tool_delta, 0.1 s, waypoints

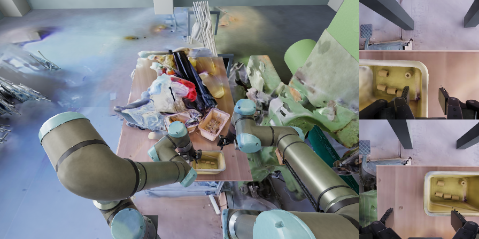R 245 838 476, 0 100 0, -100 0 0, 87. L 53 944 458, 24 97 -1, -97 24 0, 48. Camera 1039, -1 78 62, 100 1 0

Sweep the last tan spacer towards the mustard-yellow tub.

R501501500500500500499 L500496439500499500539
